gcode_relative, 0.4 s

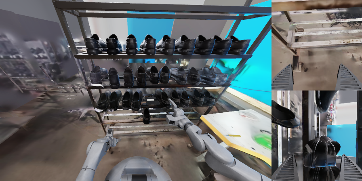R 548 -261 73, 96 10 -24, 24 1 97, 119. L 438 234 -281, 52 0 -86, -1 -100 -1, 119. Base. Camera 45 25 559, 84 0 -54, 0 -100 1

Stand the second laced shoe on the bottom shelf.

T1 G91 G1 X4.5 Y0.2 Z-0.1 A-0.1 B-0.9 C0.0 S119.8
